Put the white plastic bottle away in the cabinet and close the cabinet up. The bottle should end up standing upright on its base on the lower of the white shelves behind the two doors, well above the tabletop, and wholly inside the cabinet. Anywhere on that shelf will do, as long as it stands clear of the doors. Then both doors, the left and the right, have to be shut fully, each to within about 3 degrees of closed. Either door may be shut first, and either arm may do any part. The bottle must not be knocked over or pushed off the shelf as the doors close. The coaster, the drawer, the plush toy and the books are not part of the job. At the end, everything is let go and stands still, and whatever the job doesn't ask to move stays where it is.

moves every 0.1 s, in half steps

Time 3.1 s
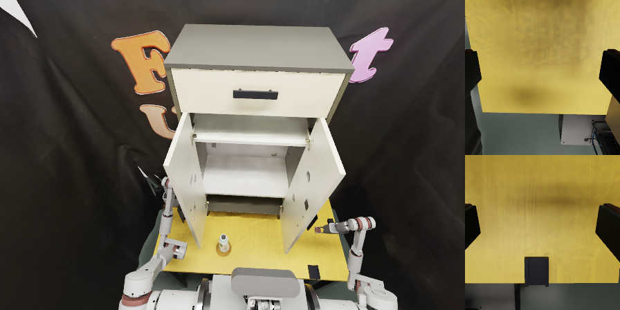C550 R624793355501597525600500496078e643787291 L419790381499600498600501497079e414777329

R500506500499502498500e500502496
R508526499502508493500e502510476
R513550500502514489500e502518454
R515572494504518482500e502522435
R515586488506518476500e501526416
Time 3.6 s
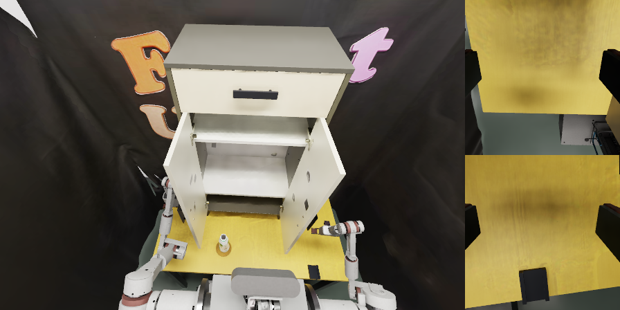C550 R625804356515595528598489484078e642791281 L419790381499600498600501497079e414777329

R513598478509518473500e502524401
R509598471514514469500e503520388
R499594458517506470500e504514377
R479588450522496473500e504506366
R459576441526488478500e505496362
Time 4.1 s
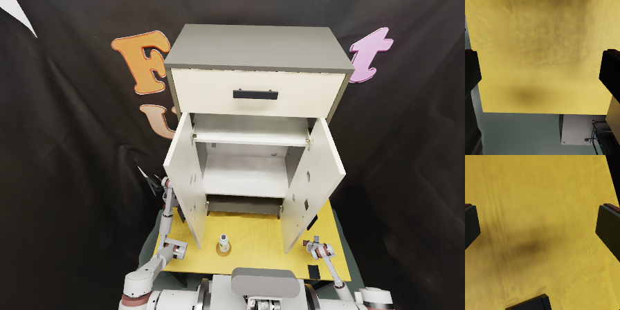C550 R623828349540581544591470472078e642795252 L419790381499600498600501497079e414777329

R432562431526482484500e504486366
R408550417523476492500e504476371
R383534413522468501500e506468378
R376520405520466508500e509460386
R368508402517466511500e509458398
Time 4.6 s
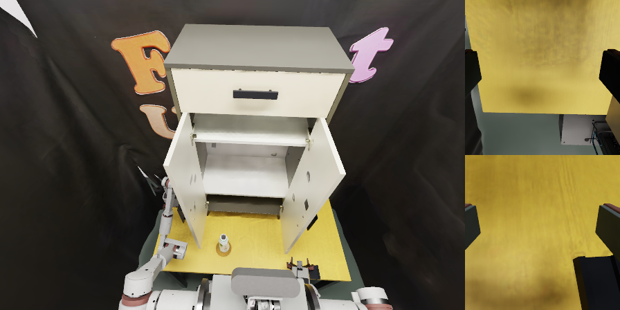C550 R594836330526566571596475488078e643789221 L419790381499600498600501497079e414777329

R377498403513470512500e506460417
R394490413507474514500e507464433
R419490430505480513500e507470450
R456494456503488508500e506480470
R487498481e504490488
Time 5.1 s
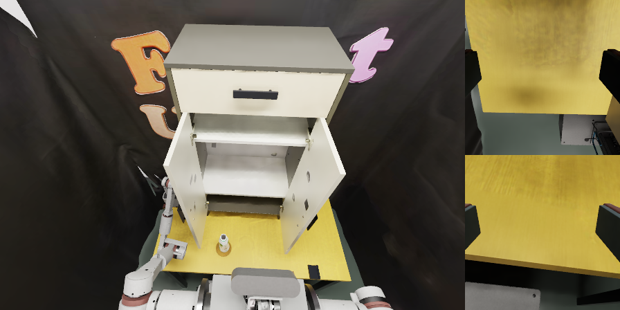C550 R572834313506562578599485504078e643782208 L419790381499600498600501497079e414777329

R502500493
R503500497
R504500499
R504500499
R504500499
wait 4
R461502515501494504500e483516513
R359502552510478516500e445550552
R251486588522458524500e406580598
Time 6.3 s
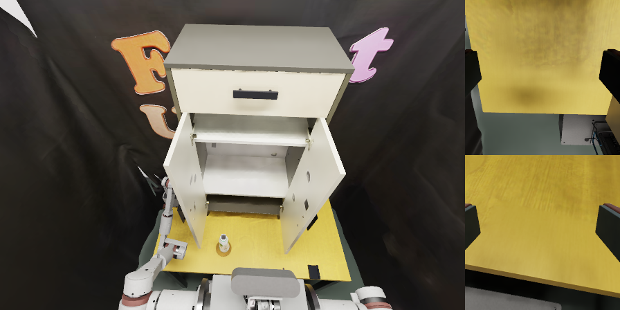C550 R551834320491557581598492516078e637787214 L419790381499600498600501497079e414777329

R197456592529448526500e385582628
R218434574530450523500e390564630
R311444542523466515500e425536592
R426476514508488505500e468512540
R487494505
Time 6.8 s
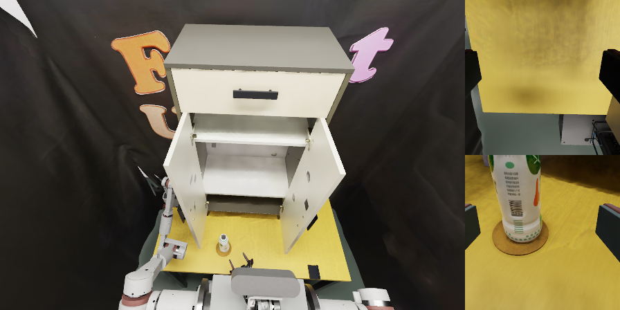C550 R502824332459539582590499544078e618799237 L419790381499600498600501497079e414777329

hold
hold
hold
R487510511502498499500e495504517
R454530543503492503500e481510554
R424546577506486504500e465514596
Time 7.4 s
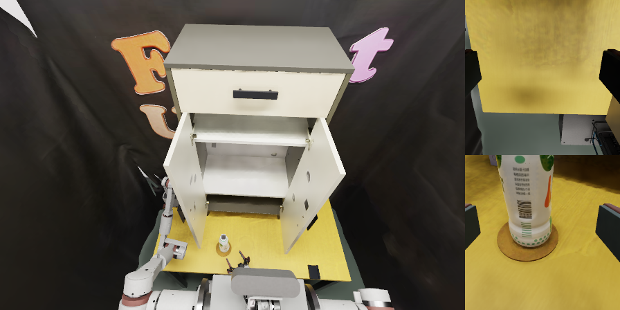C550 R495828338455538581587500548078e615800243 L419790381499600498600501497079e414777329

R416554597508486504500e457510616
R427544597508488504500e460504611
R455524568504492500500e474498574
R483506530e490498529
R498498505
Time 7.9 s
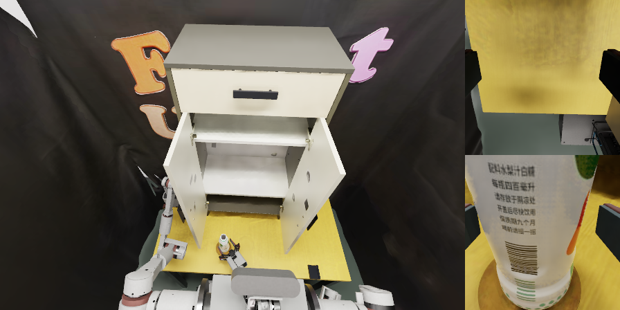C550 R483836355449534579584499554078e608801263 L419790381499600498600501497079e414777329

hold
hold
hold
R500500500500500500460
R500500500500500500460
R500500500500500500460
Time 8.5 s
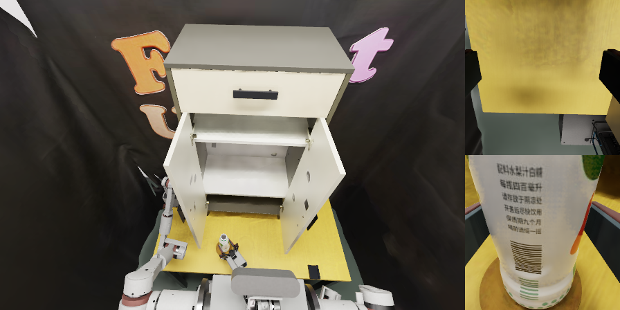C550 R483836355449534579584499555065e608801263 L419790381499600498600501497079e414777329

R498500501500500500460
R500500500500500500460
R500500500500500500460
R500488500
R500476500
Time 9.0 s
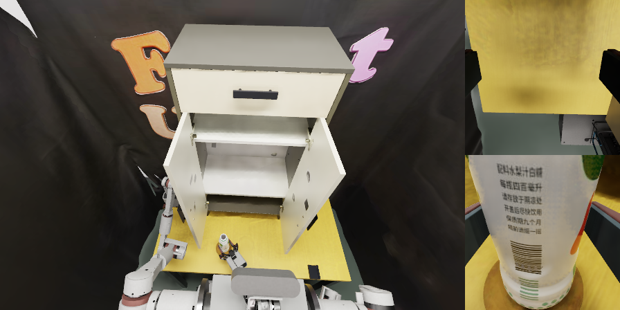C550 R483835354449534579584500555065e608801262 L419790381499600498600501497079e414777329

R501472502e489502466
R500474500e484502451
R501488497
R499496498
hold
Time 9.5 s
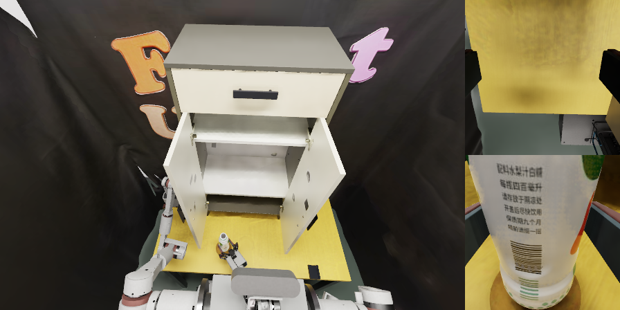C550 R483831354449534579584500555065e606801258 L419790381499600498600501497079e414777329

hold
R503486514502502499490e496500506
R510446545504510500490e484498519
R522396582506518500490e466496536
R532352605508524499490e453492551
R545320609510528503490e443488564
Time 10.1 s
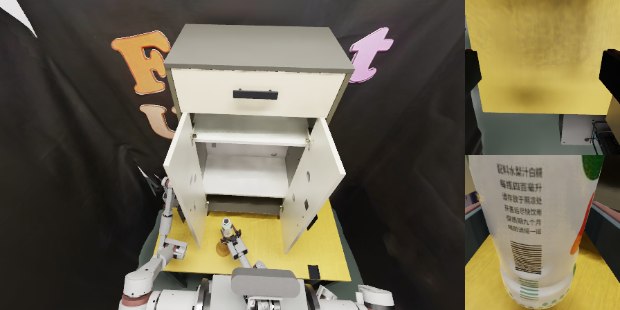C550 R490806372462531587591496541065e598800266 L419790381499600498600501497079e414777329

R557308598506528504490e436482570
R560306576501526504490e431476574
R564316553498522505490e431470572
R555332529496514506490e437466566
R547358506496508506490e442466556
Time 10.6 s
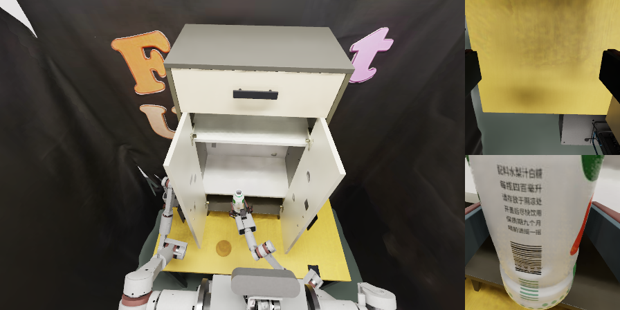C550 R506760387479532592597499522065e582793283 L419790381499600498600501497079e414777329

R540390494495506504490e453468545
R526418488497502503490e462474535
R514454493e479484518
R506482498e492494507
R502496499
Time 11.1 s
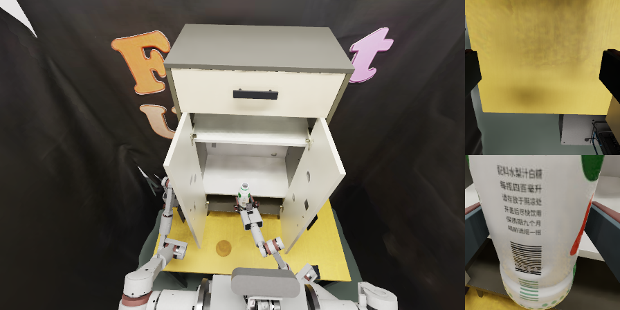C550 R511745385480534592598501521065e574788290 L419790381499600498600501497079e414777329

hold
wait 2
R506498521498504501490e490496502
R521498575501512502490e474486505
R536506625503520501490e465480509
R543522640499522498490e455474510
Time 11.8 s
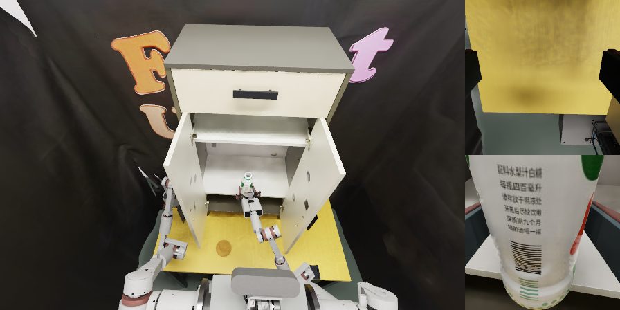C550 R517746404490533594599501510065e570786291 L419790381499600498600501497079e414777329

R537530618497518497490e459474509
R524526576497512499490e472482506
R508510529e488492502
R501502504
hold
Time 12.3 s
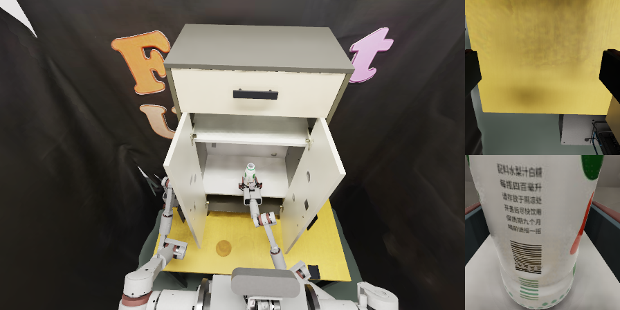C550 R521750418497534594600500503065e565782293 L419790381499600498600501497079e414777329

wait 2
R500502500
R500504500
R500504500e538504535
R500506500e551504547
R503502503
R501502502
R500506500e538498533
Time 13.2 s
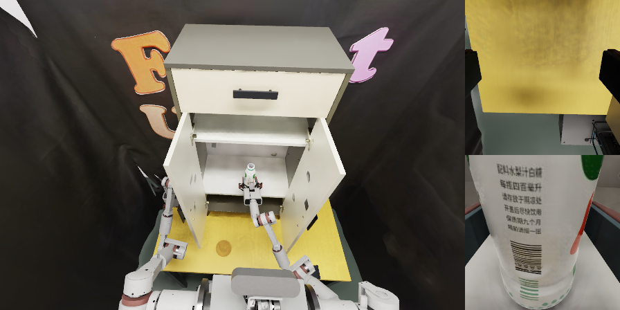C550 R521752417497535594600501503065e571783299 L419790381499600498600501497079e414777329

R500506500e548498544
R501502504
hold
Re520496520
Re520496520
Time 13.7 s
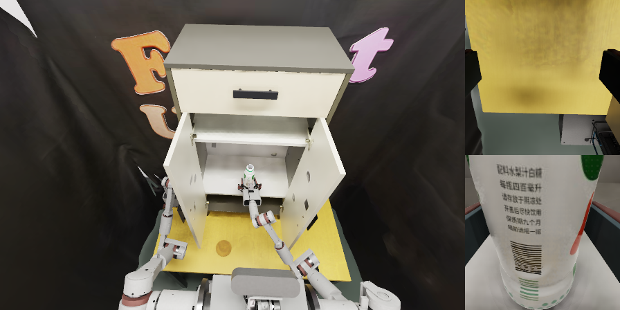C550 R521752418497534594600500503065e578782305 L419790381499600498600501497079e414777329

hold
hold
hold
hold
R500500500500500500514
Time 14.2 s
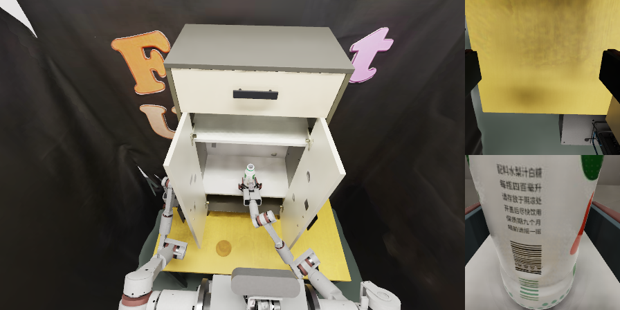C550 R521752418497534594600500503065e579782305 L419790381499600498600501497079e414777329

R500500500500500500514
R499500498500500500513
R500500500500500500505
hold
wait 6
R500510472504502499500e507516478
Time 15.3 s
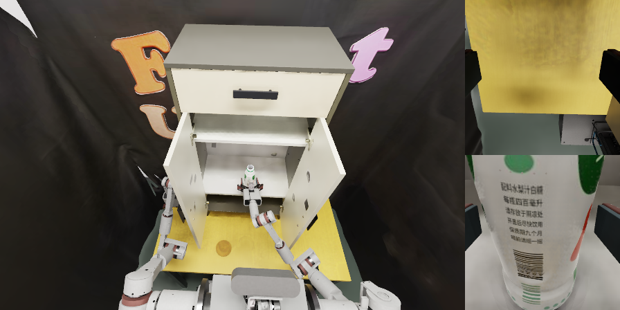C550 R521752417497533594600500503077e579783304 L419790381499600498600501497079e414777329

R500524406511504500500e519546431
R495530355515504505500e528560396
R492524375512502504500e523546411
R494512443e512520457
R498506488
